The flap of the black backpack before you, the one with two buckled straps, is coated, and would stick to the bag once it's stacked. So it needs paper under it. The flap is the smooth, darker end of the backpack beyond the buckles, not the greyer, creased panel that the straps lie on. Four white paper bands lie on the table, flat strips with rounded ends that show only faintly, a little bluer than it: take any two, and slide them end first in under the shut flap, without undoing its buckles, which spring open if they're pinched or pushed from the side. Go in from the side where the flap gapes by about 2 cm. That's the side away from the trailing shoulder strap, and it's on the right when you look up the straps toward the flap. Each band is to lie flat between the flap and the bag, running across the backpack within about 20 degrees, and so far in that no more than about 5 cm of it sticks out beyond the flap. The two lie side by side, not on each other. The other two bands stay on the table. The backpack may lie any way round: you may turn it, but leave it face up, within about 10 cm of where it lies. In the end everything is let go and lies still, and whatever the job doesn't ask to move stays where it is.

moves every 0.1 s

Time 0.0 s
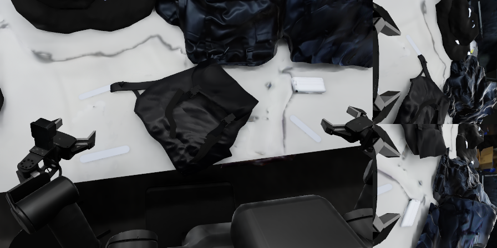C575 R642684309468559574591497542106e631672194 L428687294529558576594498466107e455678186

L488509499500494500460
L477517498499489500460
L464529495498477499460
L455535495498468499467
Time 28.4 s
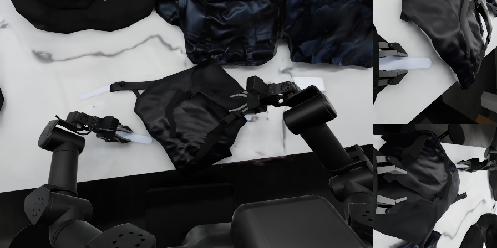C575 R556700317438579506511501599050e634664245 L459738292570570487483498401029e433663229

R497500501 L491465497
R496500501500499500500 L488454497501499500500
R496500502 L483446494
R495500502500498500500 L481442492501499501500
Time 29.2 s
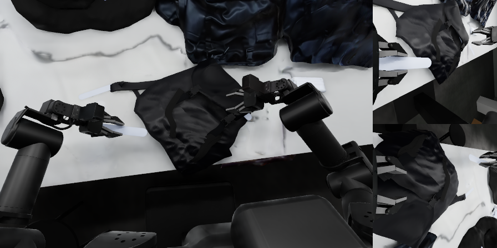C575 R552700318438579504507500600050e632664248 L458700292570570491489498401029e415644215

R494500502 L556485522501499500500
R495500502500498500500 L559489525502498499500
R495500502 L559494525501498499500
R495500502500498500500 L560495525501499499500
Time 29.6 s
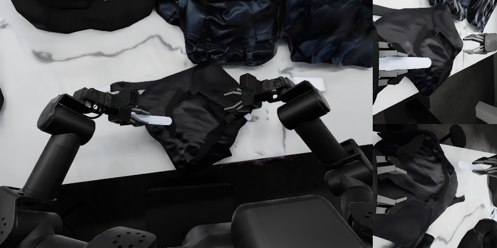C575 R551700319438579503504500600050e631664249 L481698302570571494493498400029e421652223

R495500501 L560497525502499499500
R496500501 L560497525502498499500
R496500501 L558498524
R497500502500499500500 L556498523501499500500e538519531
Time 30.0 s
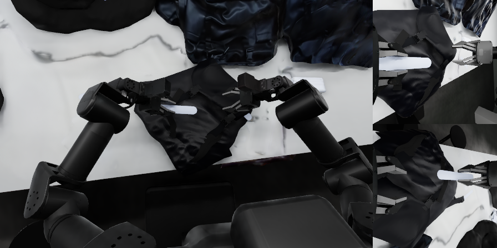C575 R549699319438579502503500600050e630664250 L501698311571571497496499400029e431659234

R497500501 L547500521e535515526
R498500501 L542499517
R498500501 L528499513
R498501501 L521498510
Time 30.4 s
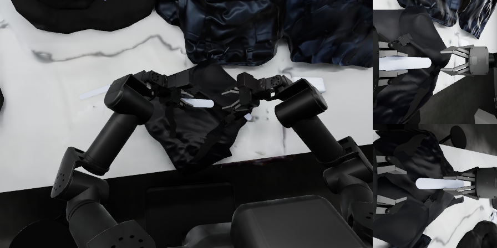C575 R549699319438579502502500600050e630664251 L518699319570571498497500400029e443664243

L509499506
L503498502
L499498501
L500498501
L500498501
L500498501
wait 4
R492502501500500500494
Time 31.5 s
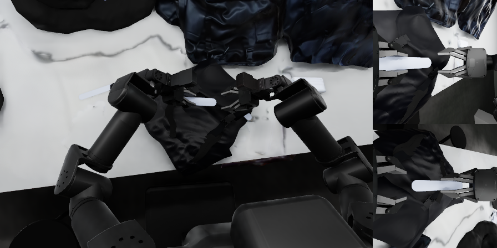C575 R548700320438579501502500600050e629664251 L520699320570571498497500400029e445664245

R483503501500500500494
R477504500
R476505501
R480505501
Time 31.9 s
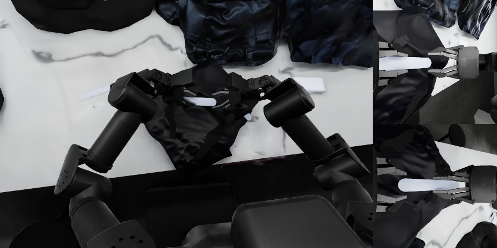C575 R539702320438579502503500600045e624666254 L520699320570571498497500400029e445664245

R484503500
R492501500500500500494
R497500500500499500494
R500500500500500500488
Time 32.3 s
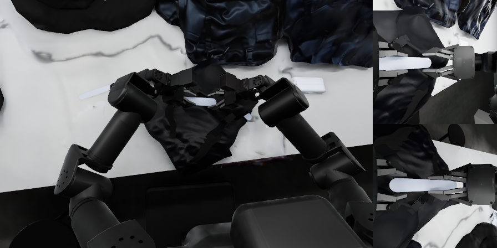C575 R536702320439579501502500600039e621666255 L520699320570571498497500400029e445664245

R500500500500500500488
R500500499500500500488
R500500499500500500489
R500500500500500500492
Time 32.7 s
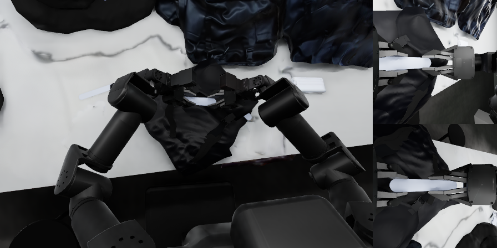C575 R536702320439579502502500600029e621666255 L519699320570571498497500400029e445664245

R500500500500500500494
R500500500500500500494
R500500500500500500504
hold
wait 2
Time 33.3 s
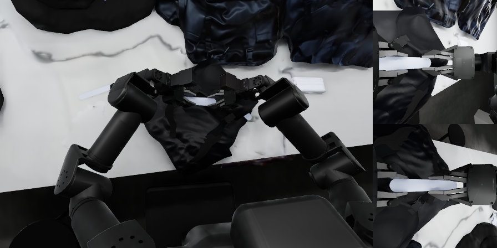C575 R536702320439579502502500600028e621666255 L519699320570571498497500400029e445664245

L500500500500499500518
L500500500500499500518
L499501500500499500513
hold
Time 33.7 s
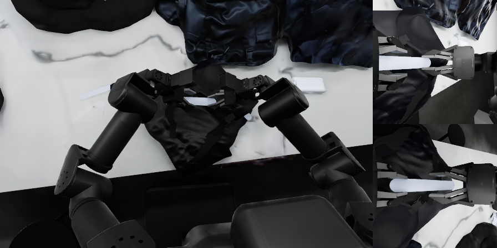C575 R536702320439579502502500600028e621666255 L520699320570571498498500400046e444664244

hold
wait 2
L499497500
L499494500
R511500492 L489488501
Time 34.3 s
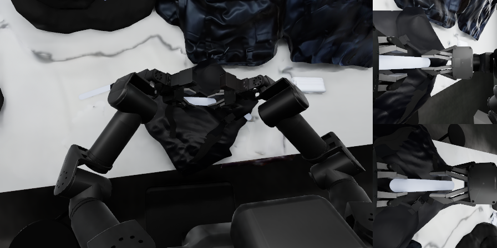C575 R537702320438579502502500600028e623666253 L519697320571571498498500400046e443664244

R523500484 L479483502
R541501473500502500500 L465482504
R551502466500503501500 L458483504
R558503462500509501500 L453486504
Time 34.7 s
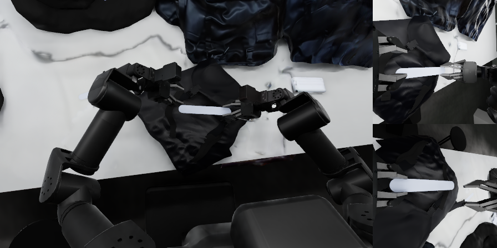C575 R553702309438578505506499600028e635666239 L506690320571571498497500400046e437660242

R559504461501515502500 L453489503
R559505459501519502500 L454492503
R560507458500521502500 L456493504
R559508458500522503500 L467496503
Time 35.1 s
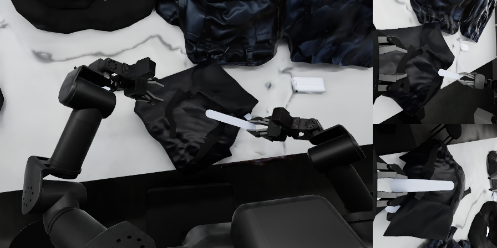C575 R576703295438575523533497594028e645663208 L489687321571571499498500400046e430655239

R559509458500523504500 L477497502
R560513457499523503500 L489499500
R560515458499522503500 L495500500
R556521460500519502500 L499501500
